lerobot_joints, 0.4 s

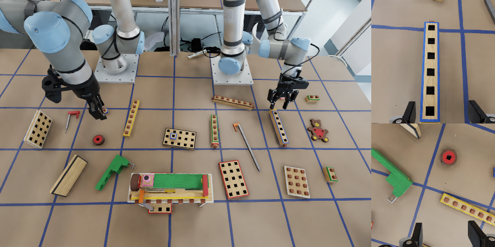R joints 89 -88 98 -101 -90 69, 510 -251 273, 0 0 -100, -94 -35 0, 59. L joints -27 -76 -152 -28 63 57, 363 539 96, 48 0 -88, 6 -100 3, 66. Camera 869 24 809, -50 5 -87, 2 100 4
{"right_j1.pos": 88.5, "right_j2.pos": -88.0, "right_j3.pos": 97.9, "right_j4.pos": -100.8, "right_j5.pos": -90.1, "right_j6.pos": 68.7, "right_grip.pos": 67, "left_j1.pos": -27.0, "left_j2.pos": -75.6, "left_j3.pos": -152.3, "left_j4.pos": -28.3, "left_j5.pos": 63.4, "left_j6.pos": 56.5, "left_grip.pos": 76}

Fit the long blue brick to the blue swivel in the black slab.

{"right_j1.pos": 88.5, "right_j2.pos": -88.0, "right_j3.pos": 97.9, "right_j4.pos": -100.8, "right_j5.pos": -90.1, "right_j6.pos": 68.7, "right_grip.pos": 67, "left_j1.pos": -26.4, "left_j2.pos": -77.9, "left_j3.pos": -152.9, "left_j4.pos": -24.5, "left_j5.pos": 63.1, "left_j6.pos": 57.7, "left_grip.pos": 75}
